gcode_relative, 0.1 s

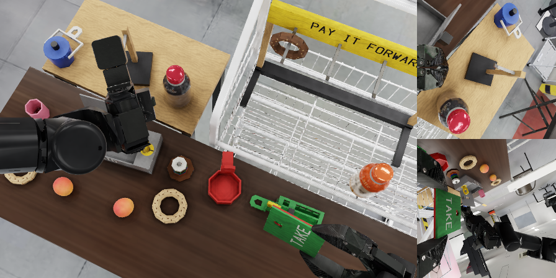R 306 -31 240, 11 99 -13, 41 7 91, 72. L 459 374 113, 42 32 -85, 60 -80 0, 0. Camera 190 89 985, 27 12 -96, 40 -92 0

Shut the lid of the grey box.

T1 G91 G1 X0.0 Y0.0 Z0.0 A0.0 B0.0 C0.0 S58.3
T2 G91 G1 X-10.0 Y-1.3 Z4.1 A0.4 B-0.8 C0.1 S0.0
